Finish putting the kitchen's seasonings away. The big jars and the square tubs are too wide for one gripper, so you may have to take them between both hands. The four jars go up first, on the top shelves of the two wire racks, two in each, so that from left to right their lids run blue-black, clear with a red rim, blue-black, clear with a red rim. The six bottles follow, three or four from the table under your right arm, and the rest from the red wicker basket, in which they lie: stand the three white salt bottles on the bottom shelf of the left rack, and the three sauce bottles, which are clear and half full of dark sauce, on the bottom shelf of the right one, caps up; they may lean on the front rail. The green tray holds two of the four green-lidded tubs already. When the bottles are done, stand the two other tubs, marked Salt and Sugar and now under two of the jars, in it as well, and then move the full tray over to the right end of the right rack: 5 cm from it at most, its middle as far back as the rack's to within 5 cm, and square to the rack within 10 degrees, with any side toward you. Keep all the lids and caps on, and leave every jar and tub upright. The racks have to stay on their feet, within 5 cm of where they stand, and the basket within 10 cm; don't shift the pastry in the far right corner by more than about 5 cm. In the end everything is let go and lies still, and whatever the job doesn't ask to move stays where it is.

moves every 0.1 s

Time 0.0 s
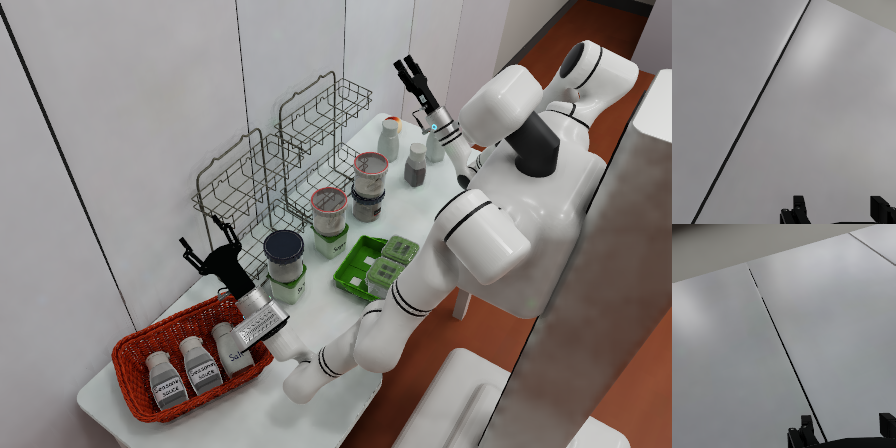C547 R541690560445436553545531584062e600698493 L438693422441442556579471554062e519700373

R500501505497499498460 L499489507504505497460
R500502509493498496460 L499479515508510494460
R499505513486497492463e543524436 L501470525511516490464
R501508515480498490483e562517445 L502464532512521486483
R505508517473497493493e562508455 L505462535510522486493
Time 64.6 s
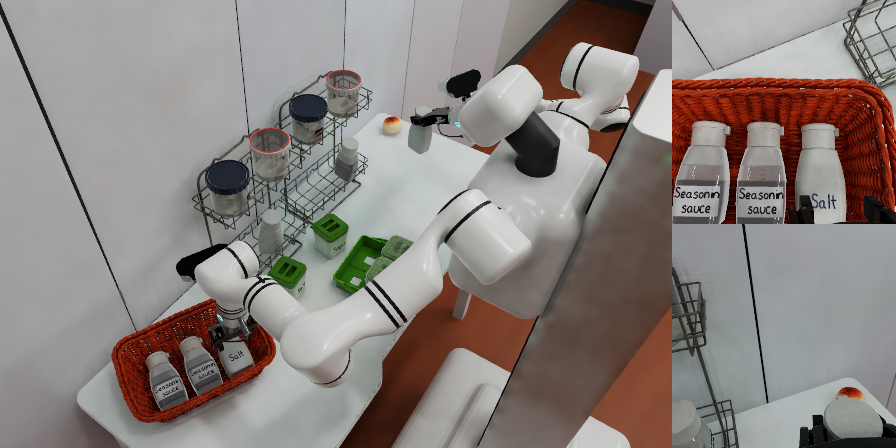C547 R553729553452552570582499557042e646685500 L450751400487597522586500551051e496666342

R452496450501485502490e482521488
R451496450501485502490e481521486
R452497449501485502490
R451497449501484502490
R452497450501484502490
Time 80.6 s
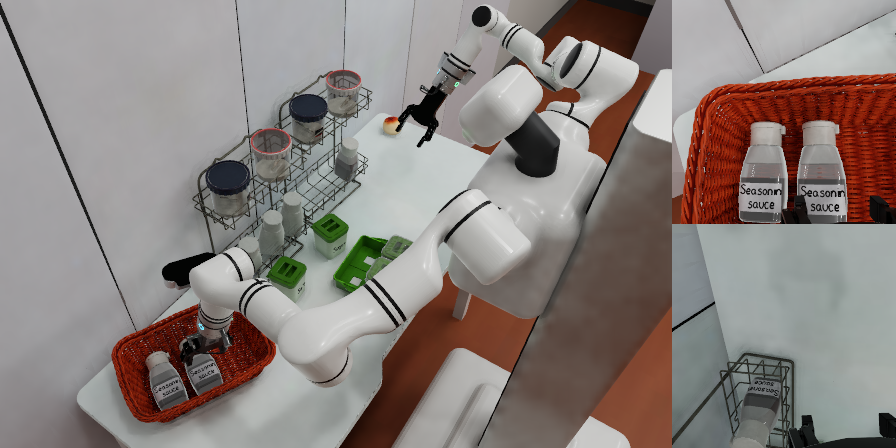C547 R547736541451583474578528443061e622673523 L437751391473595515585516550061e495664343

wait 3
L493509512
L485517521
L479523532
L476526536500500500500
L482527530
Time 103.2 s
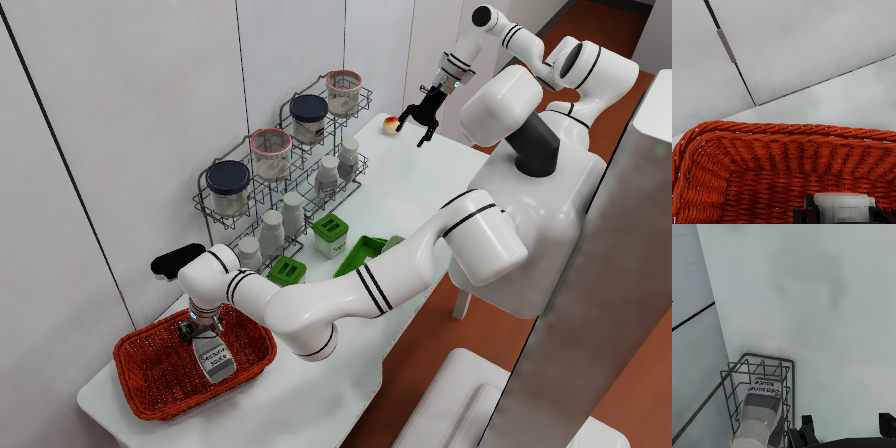C547 R547736541451583474578528443061e622673523 L431756406474594523582509557042e490665352

L493500510
L497500511
L501500507
L502501501
L502502501
L502501501
L502501501
L502501501
hold
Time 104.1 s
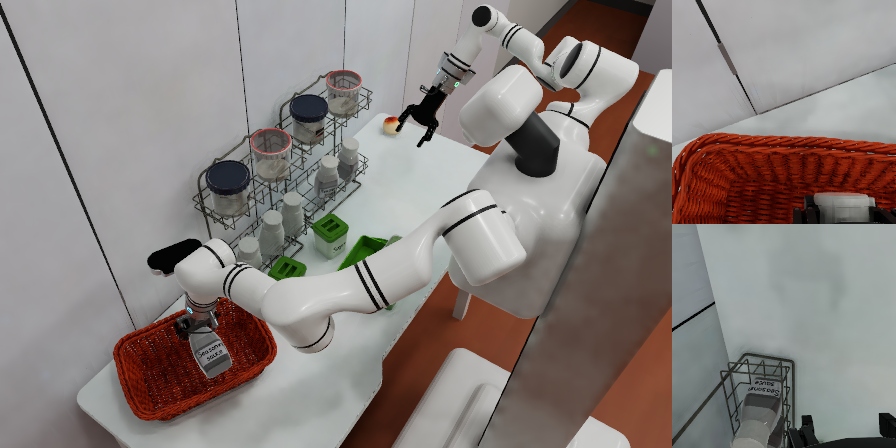C547 R547736541451583474578528443062e622673523 L429756408474594524582509556042e489665355

hold
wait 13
L499509500500500500490
L498518500
L497524500
L497525502
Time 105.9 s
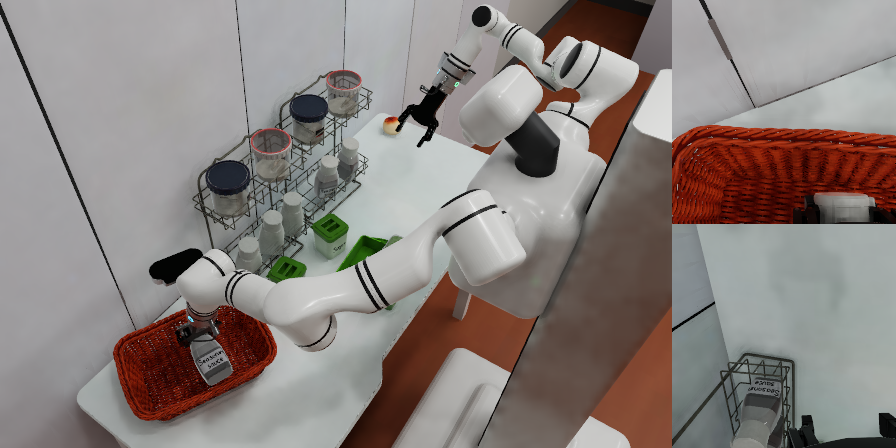C547 R547736541451583474578528443062e622673523 L428763408474594523582509556042e490669357

L498524503
L499522503
L499511503
L499503503
L498499503
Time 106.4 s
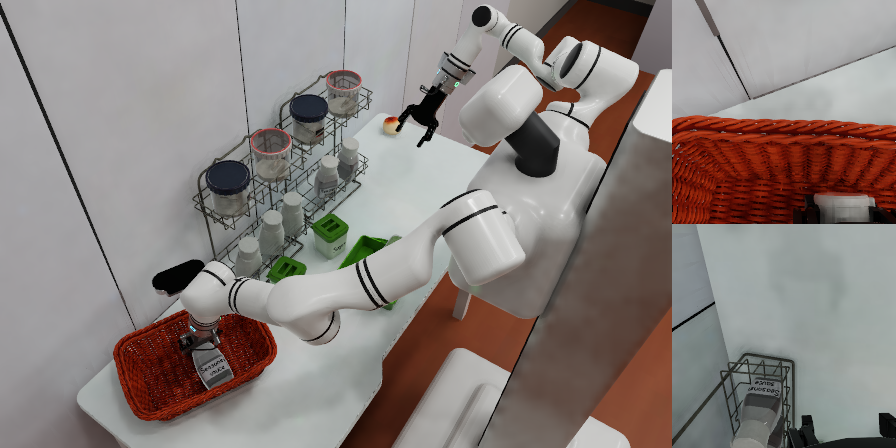C547 R547736541451583474578528443062e622673523 L428770408474594523582508556042e491673362

L499499502
L499499501
hold
hold
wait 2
L499499500500500501514
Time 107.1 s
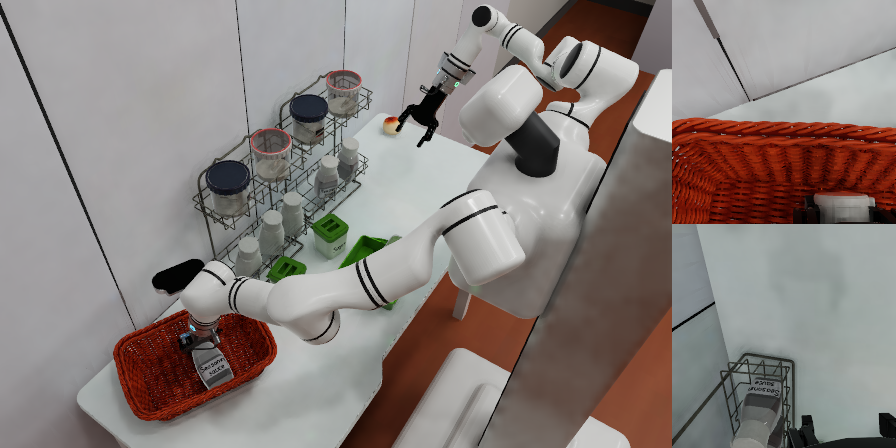C547 R547736541451583474578528443062e622673523 L428770409474594524582508556043e491673362

hold
L500500499499500500496
L501501498499500500495
L500500500500500500495
hold
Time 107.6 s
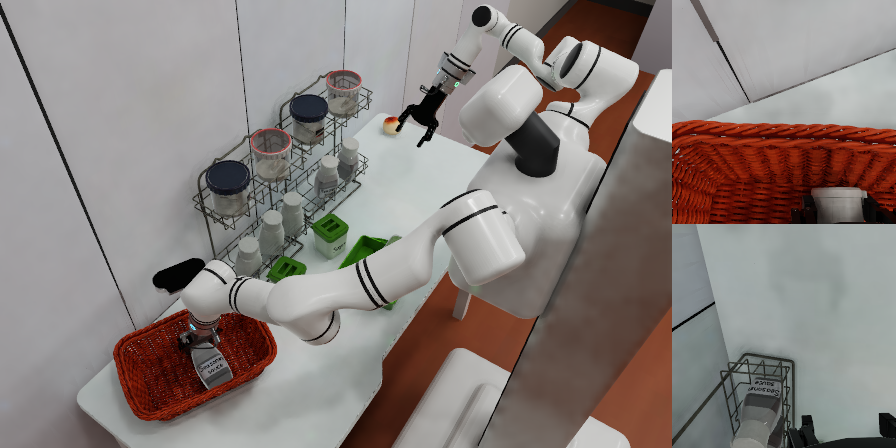C547 R547736541451583474578528443062e622673523 L428770408474594523582509556045e491672361

L500500499500500500495
hold
L502491499
L504481497
L504476493
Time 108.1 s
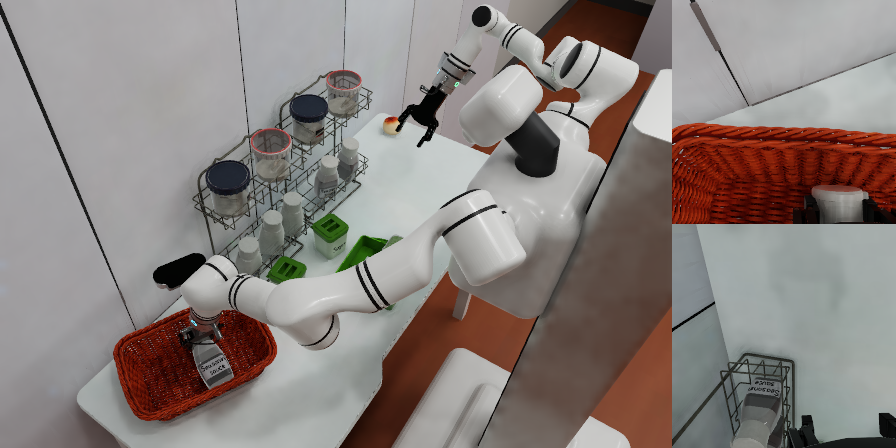C547 R547736541451583474578528443062e622673523 L429765409474593524582508556042e491670358

L504476491
L504477492
L503477493
L502487494
L500496496
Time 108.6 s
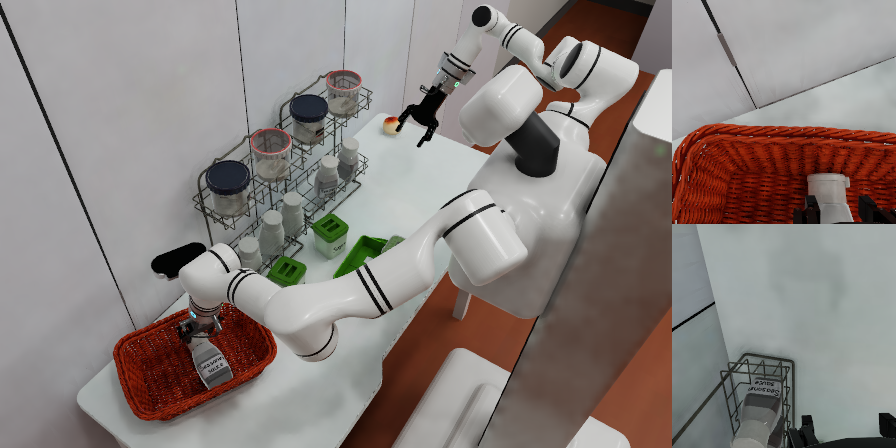C547 R547736541451583474578528443062e622673523 L431756406473593524582509556041e490665352

hold
hold
hold
L498510502498500500517
L496520504495500500517
L497525510494501500511
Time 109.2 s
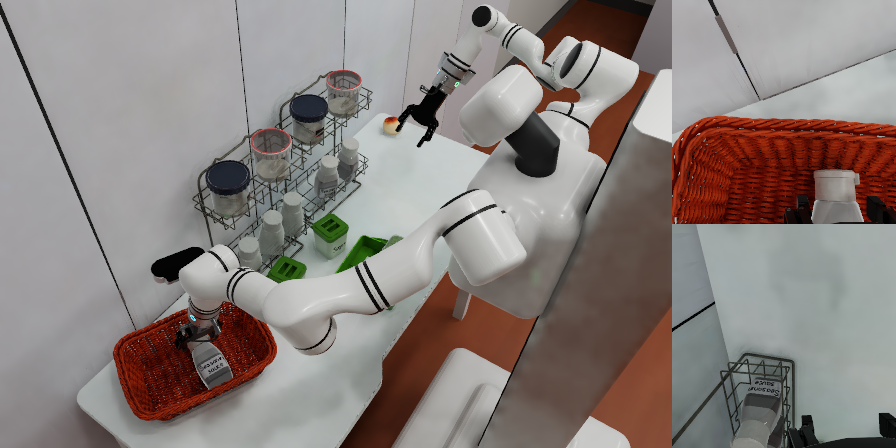C547 R547736541451583474578528443062e622673523 L429761405473595519582512556056e490667356

L496525513495502501500
L496524512496502501500
L497523511496501500500
L497519509
L498515509
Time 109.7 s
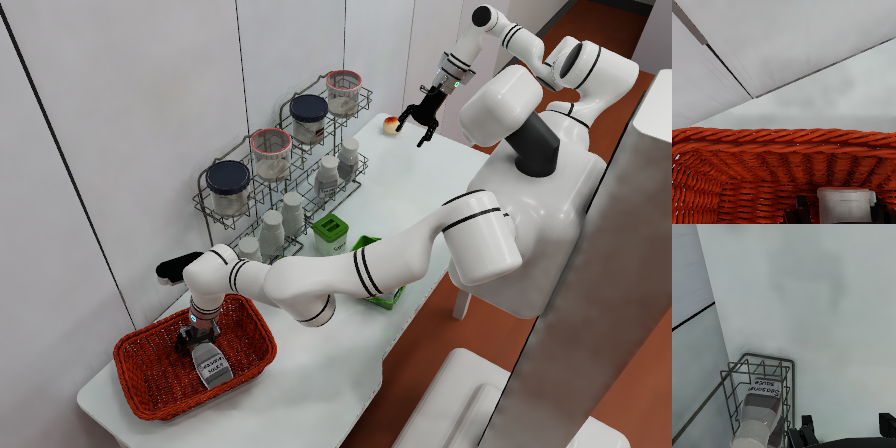C547 R547736541451583474578528443062e622673523 L427772408473595512582516554057e489672369

L500508506
L501503505
L501501504
L501501502
L502501502
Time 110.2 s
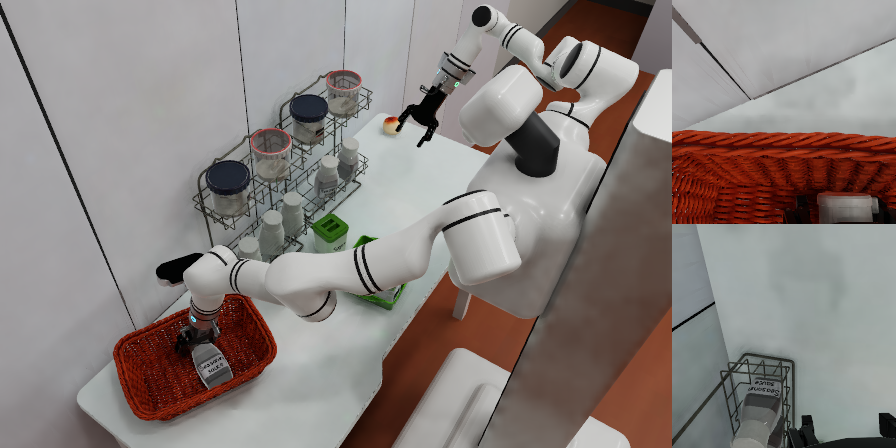C547 R547736541451583474578528443062e622673523 L427773409473595513582516554057e489672371

L501501502
hold
hold
hold
hold
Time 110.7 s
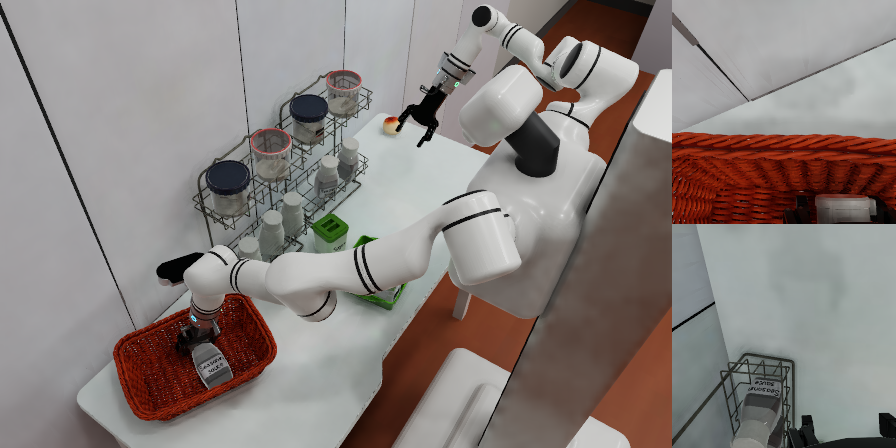C547 R547736541451583474578528443062e622673523 L427773410473595513582516554057e490673372

L501500500500500500460
L501500500500500500460
L500500499500500500460
L500500499500500500460
L500500499500500500460
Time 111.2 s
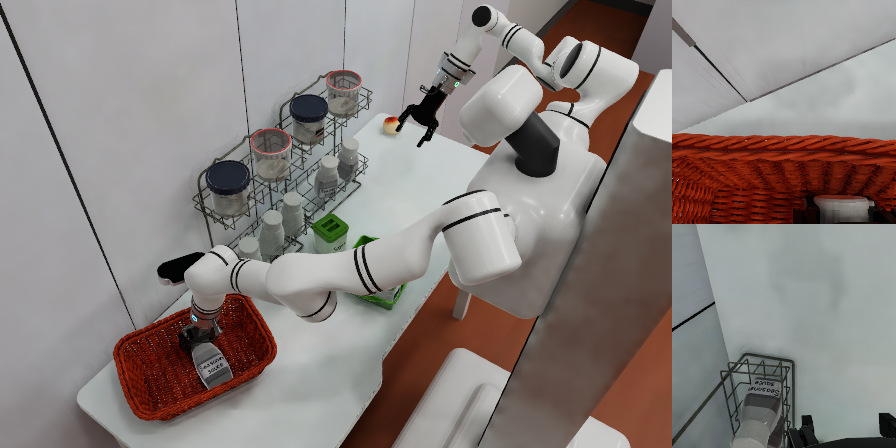C547 R547736541451583474578528443062e622673523 L427773410473595513583516554042e490672370

L500500499500500500460
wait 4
L503488498500500500509
L506477496
L505468494
L505467492
L504469493
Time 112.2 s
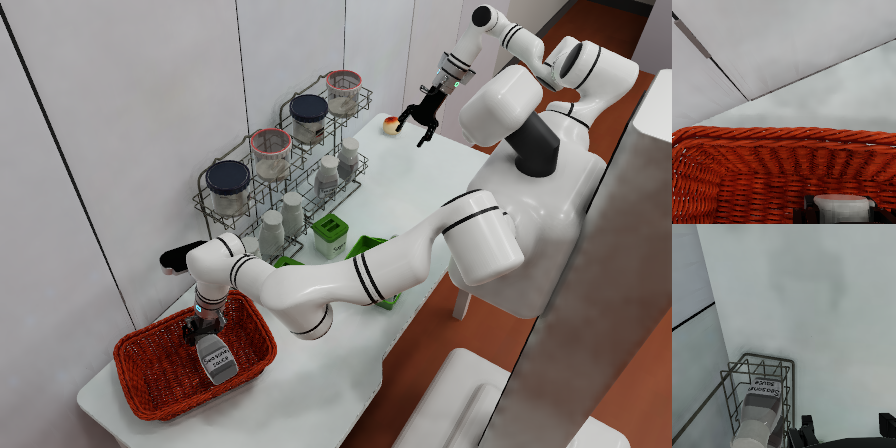C547 R547736541451583474578528443062e622673523 L431761408474596513583515554042e488667361

L503470494
L501481498
L499492500
L499498502
L499498503
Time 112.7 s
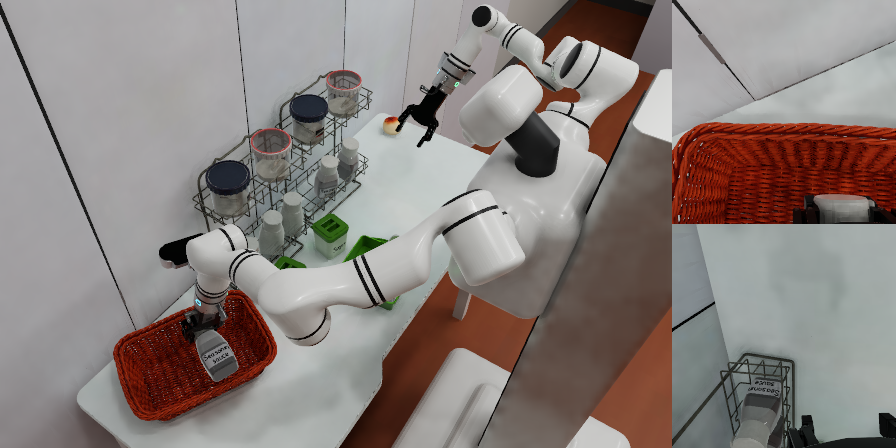C547 R547736541451583474578528443062e622673523 L432756407473596513583516554042e488664356

L499498503
L499498503
L498499502
L499499502
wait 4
L500499500510501503500
L500498500519503507500
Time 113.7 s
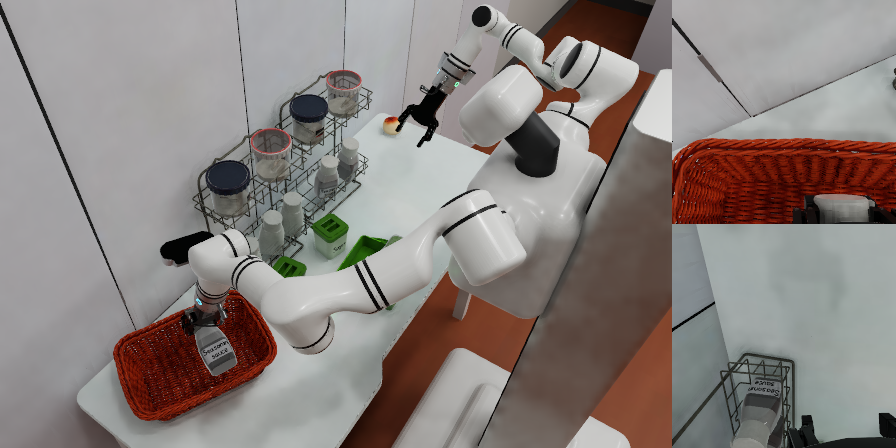C547 R547736541451583474578528443062e622673523 L432754410470592524584514553042e491666352

L502501489523502508500
L503502488525502508500
L503501490526501508500
L505503492527500507500
L506503494527500505500
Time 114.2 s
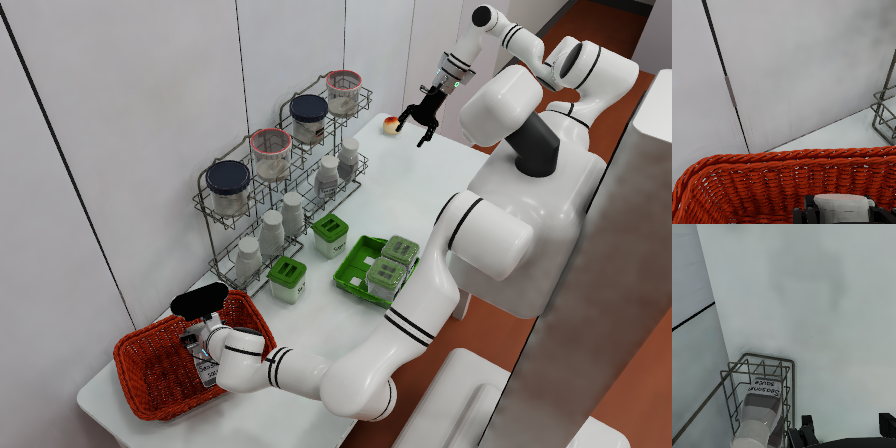C547 R547736541451583474578528443062e622673523 L431752406459568561587508549042e510677335

L508501498529501505500
L512495496520500502500
L514490496510499498500
L510486490
L508487485
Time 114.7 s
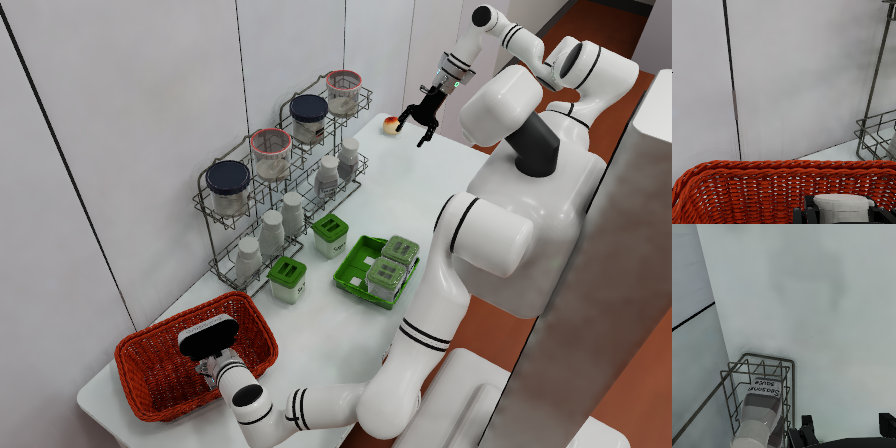C547 R547736541451583474578528443062e622673523 L435748403457551574587500550042e520686336

L509488483
L509489482
L510491482
L510493482
L510494482
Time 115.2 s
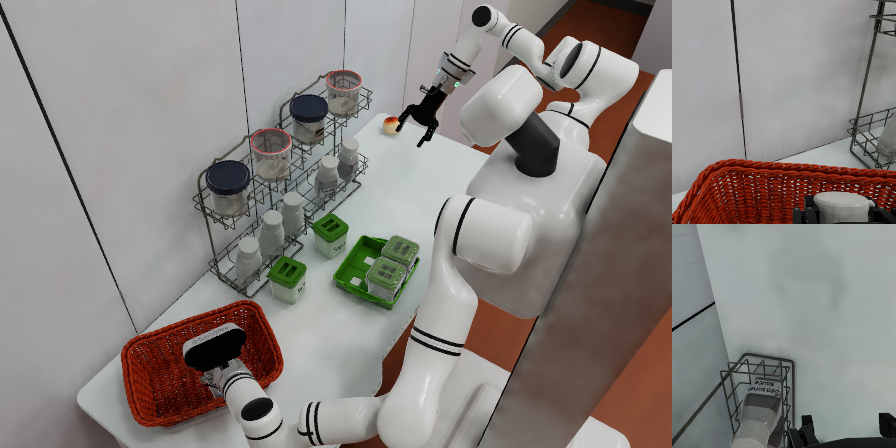C547 R547736541451583474578528443062e622673523 L440743395457551574587500550042e525683330

L510495482
L507498489
L504500495
L502500500
hold
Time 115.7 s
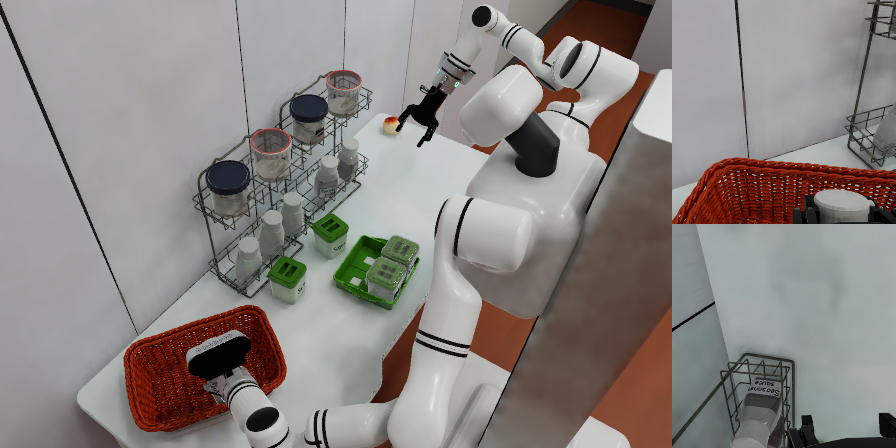C547 R547736541451583474578528443062e622673523 L442742391457552574587500550042e528682328

hold
hold
hold
hold
hold
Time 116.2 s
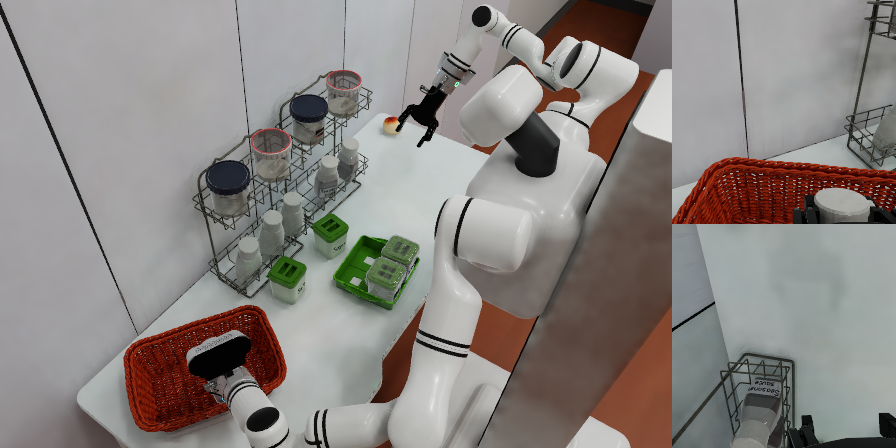C547 R547736541451583474578528443062e622673523 L442742391457552574587500550042e527682328

hold
hold
L496507508
L491513515
L490516520
L490515520
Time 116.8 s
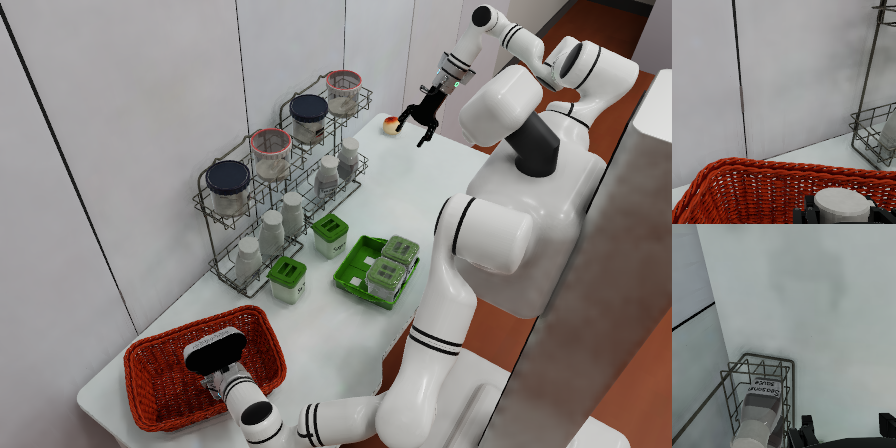C547 R547736541451583474578528443062e622673523 L439747396457552574587500550042e524685332

L494515513
L497513507
L503506497
L506500491
L509500485
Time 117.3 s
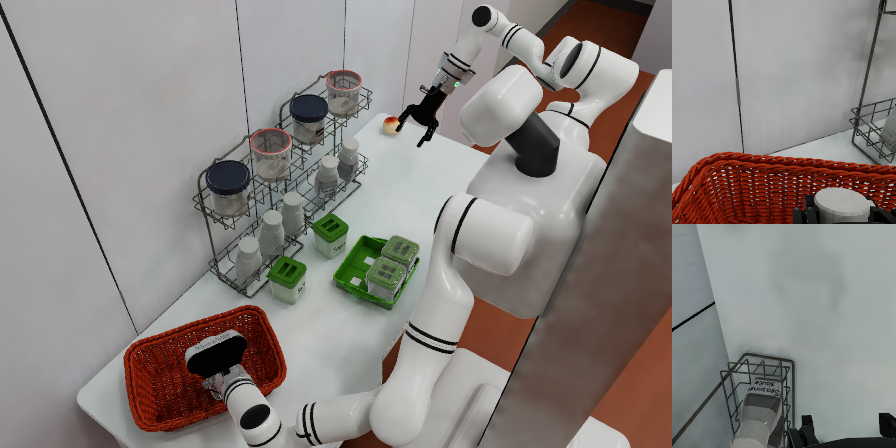C547 R547736541451583474578528443062e622673523 L439750396458551575587500549042e523687335

L508500484
L508502483
L508503483
L508504482
L509506482
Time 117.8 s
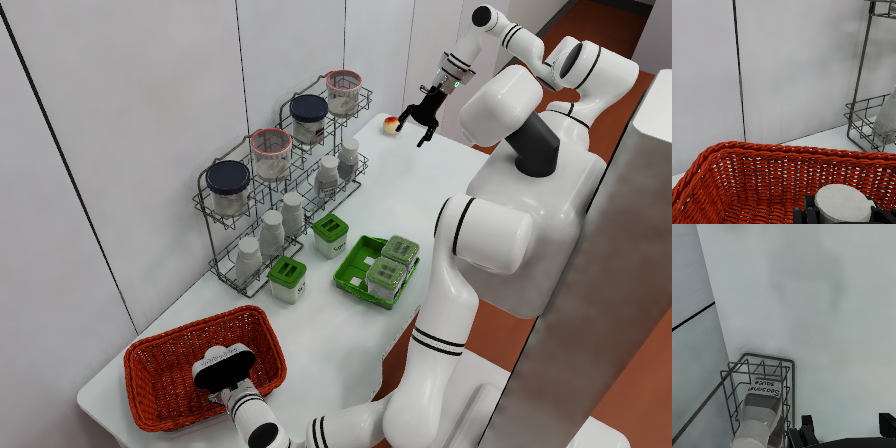C547 R547736541451583474578528443062e622673523 L443749390457550575587500549042e526686332

L506506487
L502505493
L501504497
L501504498
L501504498
L501504498
L500504498
L501503498
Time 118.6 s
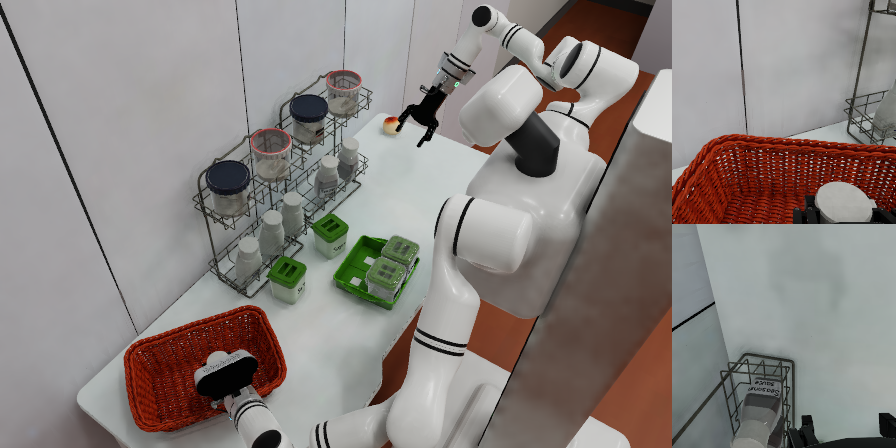C547 R547736541451583474578528443062e622673523 L444750387457551575587500550042e527686332

L501503499
L501502499
L501502499
L501502499
L500502499500499500490
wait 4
L501485500
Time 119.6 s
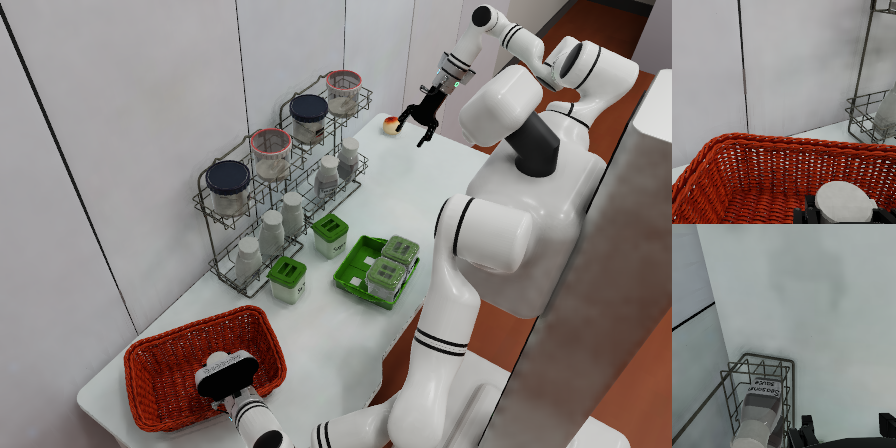C547 R547736541451583474578528443062e622673523 L444750387457551574586500550041e528685331

L501469500
L499451499
L498445499
L501444505
L506447511500500502490
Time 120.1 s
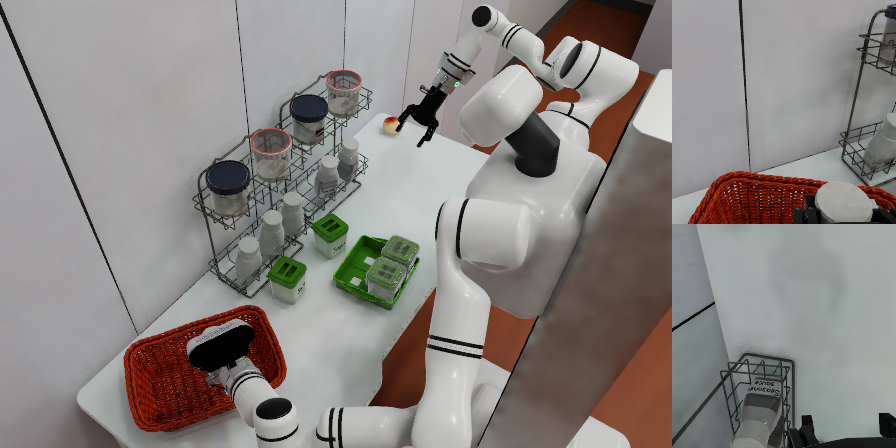C547 R547736541451583474578528443062e622673523 L445727389456551574586499551041e533677322

L517466533
L526484550500499502490
L533496562
L529499561502499502490
L529500563502499503490
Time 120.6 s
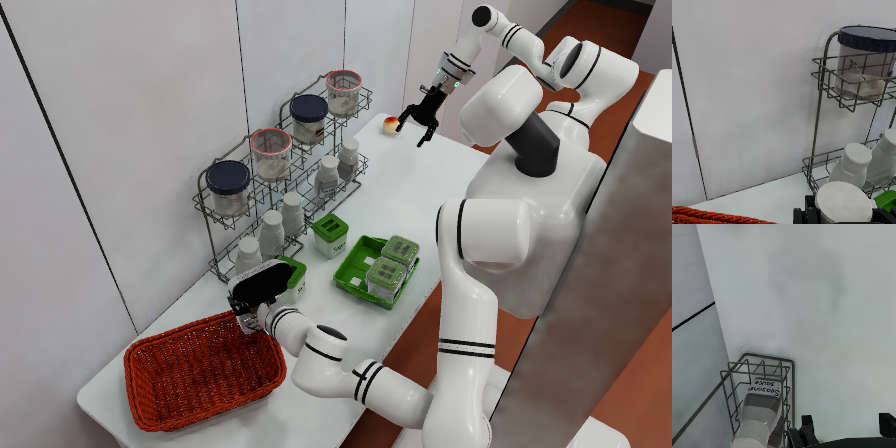C547 R547736541451583474578528443062e622673523 L458723414454551573584498554041e539678323

L529498564501500504490
L529497566501500504490e512550544
L530498566502500503490
L530498567502499502490
L531498567503498501490
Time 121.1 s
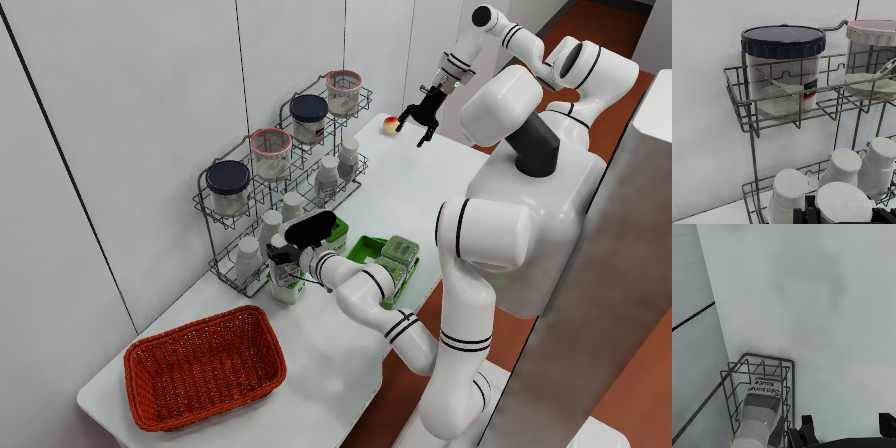C547 R547736541451583474578528443062e622673523 L473726445451550571583503555041e545698345

L531497567504499501490e524524562
L530498566503498500490e510514549
L529499564
L530497565502500502490
L530498564501500504490
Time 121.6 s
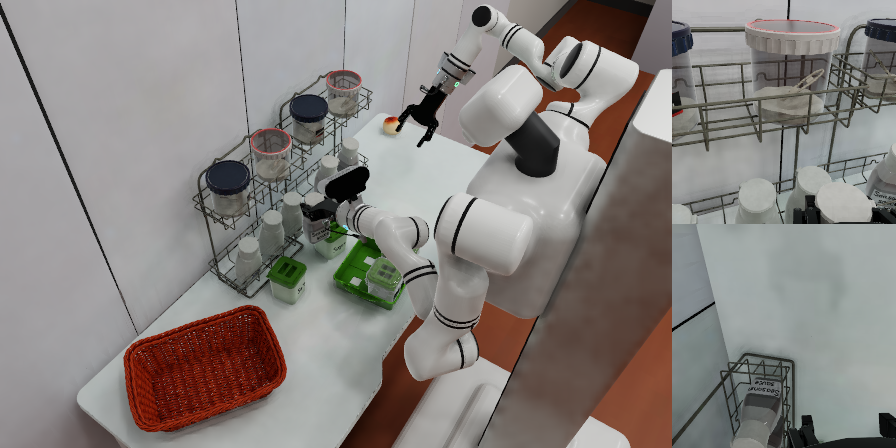C547 R547736541451583474578528443062e622673523 L489729477449549571581498559041e543704369

L530498565501500505490e435491554
L524494555501501505490
L518492543500502505490
L509495523
L506495510
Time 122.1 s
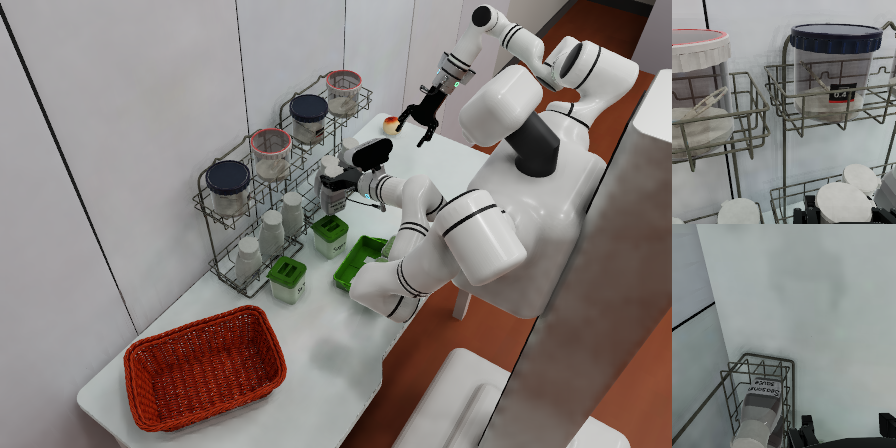C547 R547736541451583474578528443062e622673523 L498728497447546571581502559041e523699389

hold
hold
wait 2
L488501510
L476502520
L466502528
